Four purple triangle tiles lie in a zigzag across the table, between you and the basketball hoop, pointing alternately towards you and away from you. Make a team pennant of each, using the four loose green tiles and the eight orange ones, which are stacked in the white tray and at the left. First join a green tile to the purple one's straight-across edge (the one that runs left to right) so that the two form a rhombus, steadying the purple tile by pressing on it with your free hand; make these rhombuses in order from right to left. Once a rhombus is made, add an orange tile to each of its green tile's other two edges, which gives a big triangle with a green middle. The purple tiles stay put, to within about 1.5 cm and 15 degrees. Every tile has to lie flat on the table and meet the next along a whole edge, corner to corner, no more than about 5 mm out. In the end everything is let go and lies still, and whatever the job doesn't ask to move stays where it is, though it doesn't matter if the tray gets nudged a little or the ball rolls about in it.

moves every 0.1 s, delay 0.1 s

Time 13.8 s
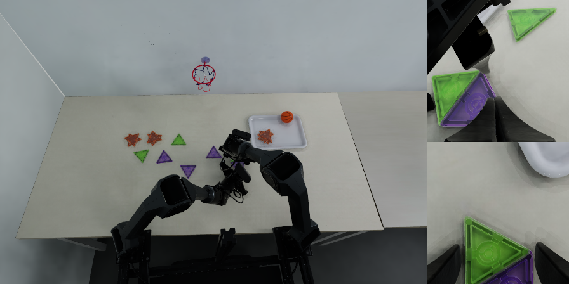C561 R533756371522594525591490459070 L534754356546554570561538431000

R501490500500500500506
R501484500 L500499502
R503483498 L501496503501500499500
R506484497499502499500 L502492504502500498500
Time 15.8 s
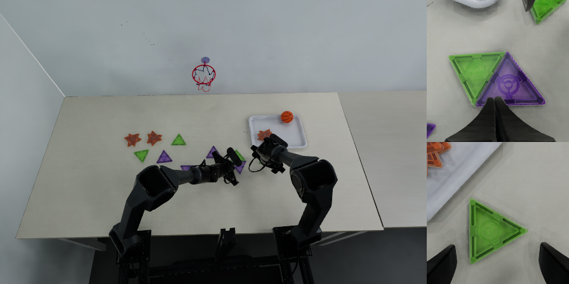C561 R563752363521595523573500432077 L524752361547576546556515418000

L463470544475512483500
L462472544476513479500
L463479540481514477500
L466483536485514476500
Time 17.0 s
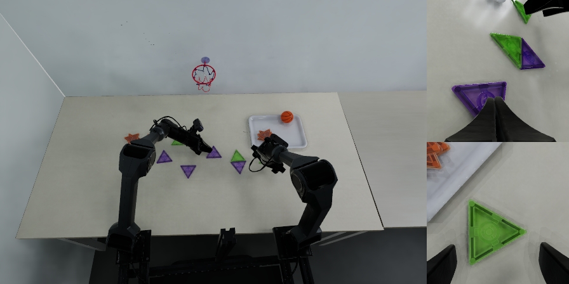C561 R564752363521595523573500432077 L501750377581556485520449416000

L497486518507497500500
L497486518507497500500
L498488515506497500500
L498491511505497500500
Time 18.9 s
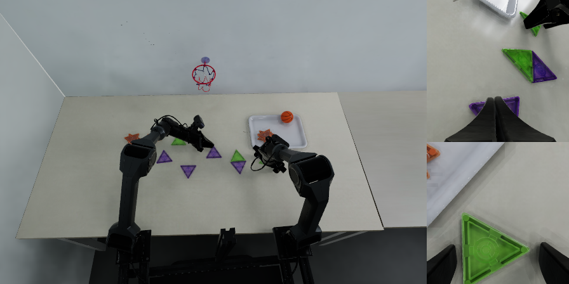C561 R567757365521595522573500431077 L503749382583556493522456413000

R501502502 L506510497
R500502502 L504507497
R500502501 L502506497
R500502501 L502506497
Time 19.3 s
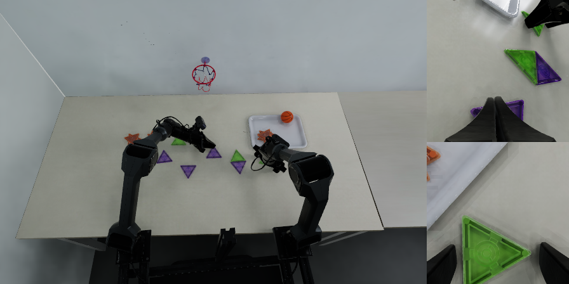C561 R567757366521595522573500431077 L505751383583556493522456413000

R500502501 L502506497
R500502501 L502506496
R500502500 L502505497
R500502500 L501504498
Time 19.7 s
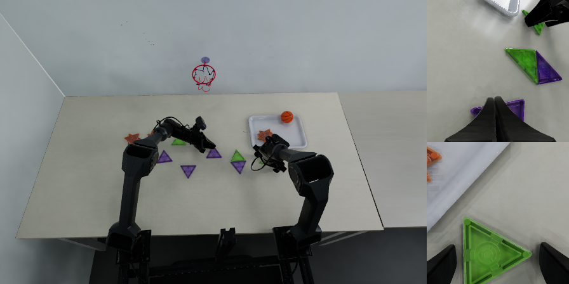C561 R567757366521595523573500432077 L505752382583556493522456413000

L501502498
hold
hold
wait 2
R500502500500500500472 L499500500
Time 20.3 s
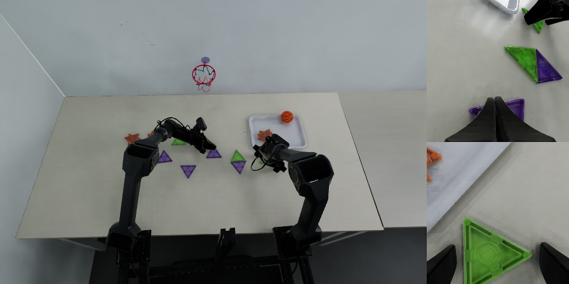C561 R567757366521595523573500432077 L505752382583556492522455413000

R500502500500500500472 L499501500
R499501500500500500482 L498503499
R498501499500500500489 L498504499
R498498499500500500494 L497506498499500501500
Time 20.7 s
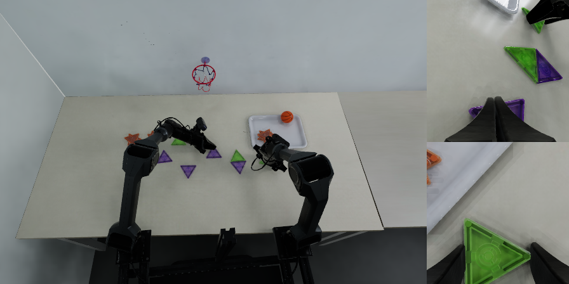C561 R567757366521595523573500432059 L505752382583556492522455413000

R498494499500500500494 L497508498
R497487499499498500495 L496508497499500502500
R495480498499497500505 L496509497
R482476499498488499500 L496508497499501502500
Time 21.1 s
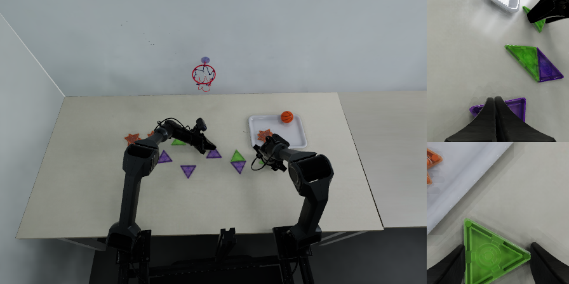C561 R567757367520595523573501432059 L505753382583556492522455413000

R472475498498480498500 L496507498
R455481498497469497500 L497506498
R443486498497462496500 L497504499
R433489499497456496500 L497503499
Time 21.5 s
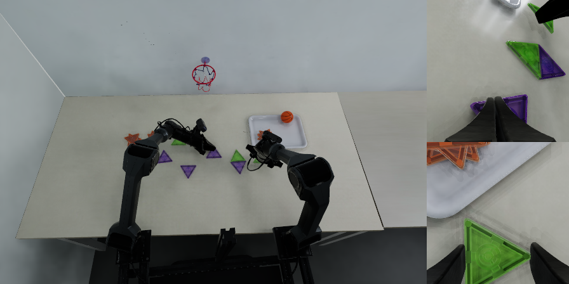C561 R557752367515595526587499451059 L505754381582556492522455413000

R427491499498452495500 L497503499
R425494498499451495500 L497503499
R424495497500451495500 L498503498
R428497498501455496500 L499502498
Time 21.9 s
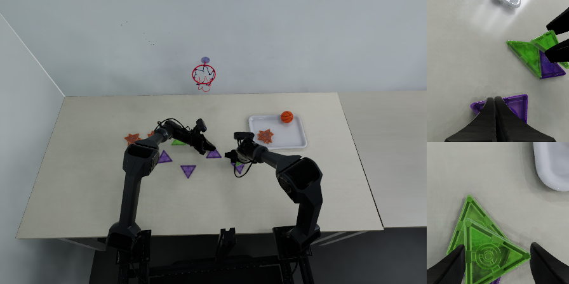C561 R534751367505596529600495501059 L505754381582557491522455413000

R431498499502458496500 L499502498
R443501499503466497500 L499502498
R453504499503473498500 L499502498
R470506499502483499500 L500502499
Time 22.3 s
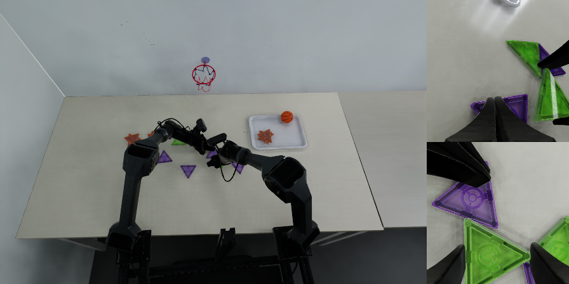C561 R513753366495595531590491543059 L505754381582557491522456413000

R482507499501490500500 L500502499
R491504498501495500500
R494502499
R496499498
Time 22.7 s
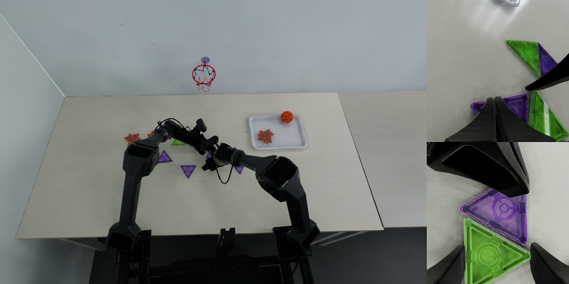C561 R508756366492595531585490552059 L505754381582557491521455413000

R497499498
R498499497
R498499497
R498499497
R498499497
R498499497
R499499497
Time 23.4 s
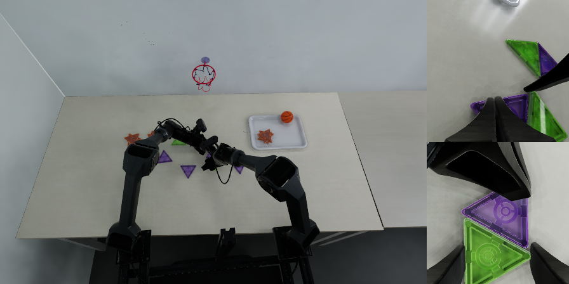C561 R508756366491594532584490553059 L505754381582557491521455413000

R500499497
R501500498
hold
hold
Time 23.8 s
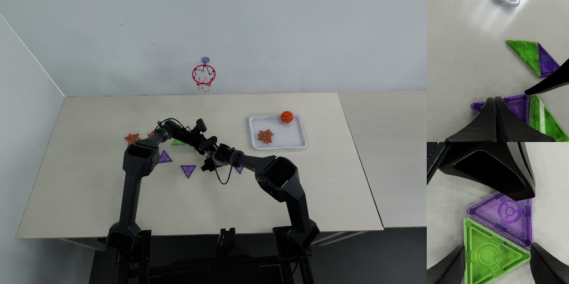C561 R507756366491594532584490554059 L505754381582557491521455413000

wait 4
R501500500
R500499501
R499499502
R498500503
R497500504500501500500
R497499505
R497500504
R498500504
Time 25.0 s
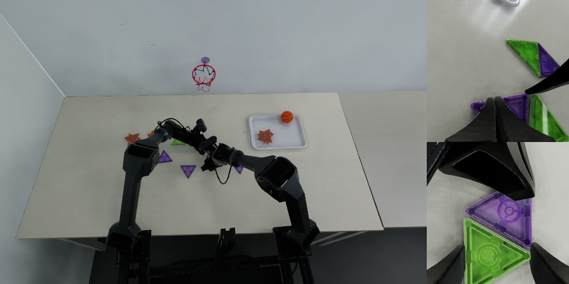C561 R507756366492595531584489553059 L505754381582557491521455413000

R498500504
R498500504
R498500502
R498500501
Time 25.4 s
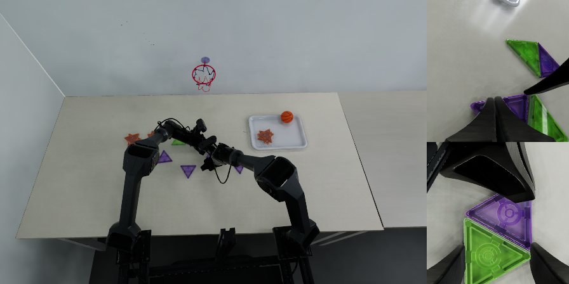C561 R507756366492595531584489553059 L505754381582557491521455413000

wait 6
R499500501
R499500502
hold
hold
hold
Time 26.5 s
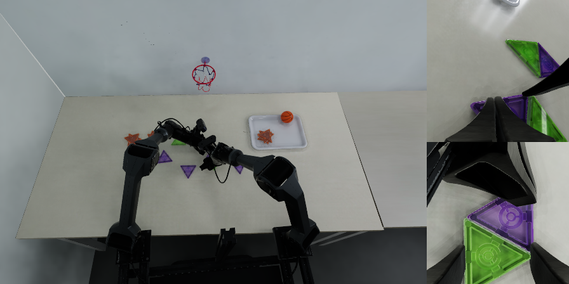C561 R506756367492595531584490553059 L505754381582557491521455413000

hold
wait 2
R501500500500501500514
R501500500500500500508
R501496500500500500514
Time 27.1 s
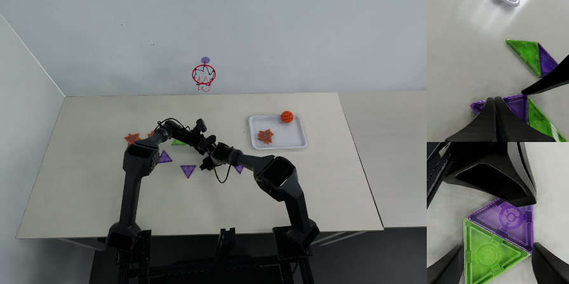C561 R506756367492595531584490553065 L505754381582557491521455413000

R501493500500500500509 L500500501
R501483500500500500506 L501499501
R502473499 L501498501
R498464499500501504500 L502494502501499499500
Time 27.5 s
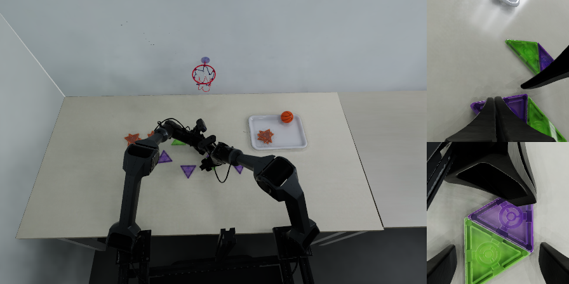C561 R506755367492595531584490553076 L505754381582557491521455413000

R495459498500502509500 L503491502501499498500
R485468493500506521483 L504487503501499496500
R477477487500509531483 L506482503500499495500
R468487481503514538472 L508475504500499493500
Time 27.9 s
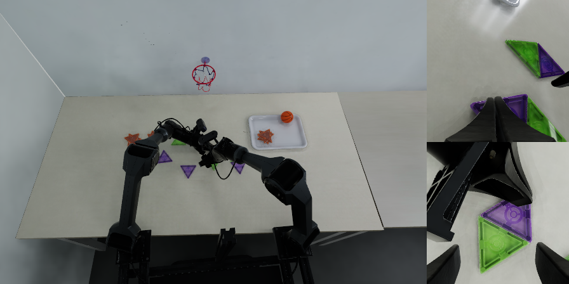C561 R503746364481594529586502550065 L505754381582556491521455413000

R462491479507518540481 L510469504501499492500
R459490480513520534473 L509462504501499492500
R470489487513516521481 L508464504502499493500
R471488487516518516490 L507459504502499493500
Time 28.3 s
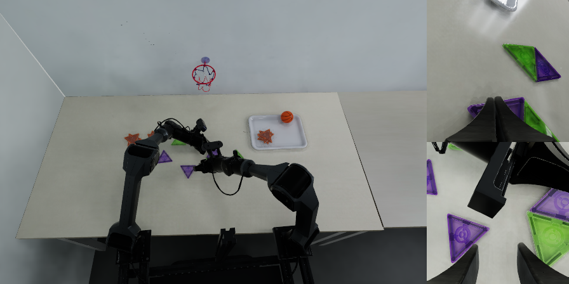C561 R492746356454580538587534534030 L506753381583554490521453414000

R472491486519520510483 L501455505502499497514
R470496483522523506484 L495452505500499502505
R478505485519520501484 L477458508498495515519
R485507490515518499492 L461466510496492526516
